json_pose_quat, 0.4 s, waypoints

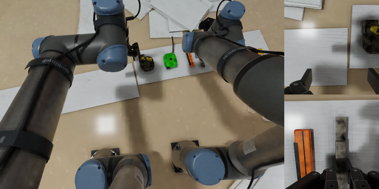R 535 -365 27, 0 0 -100, 10 -100 0, 16. L 457 62 172, 0 0 -100, 11 -99 0, 87. Camera 146 8 761, 24 -2 -97, -10 -100 0
{"right": {"position": [0.535, -0.365, 0.027], "rotation": [0.000, -0.999, -0.049, -0.001], "gripper": 0.016}, "left": {"position": [0.457, 0.062, 0.172], "rotation": [0.002, 0.998, 0.057, 0.001], "gripper": 0.087}}

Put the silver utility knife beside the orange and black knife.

{"right": {"position": [0.535, -0.365, 0.034], "rotation": [0.001, -0.999, -0.049, 0.000], "gripper": 0.033}, "left": {"gripper": 0.088}}
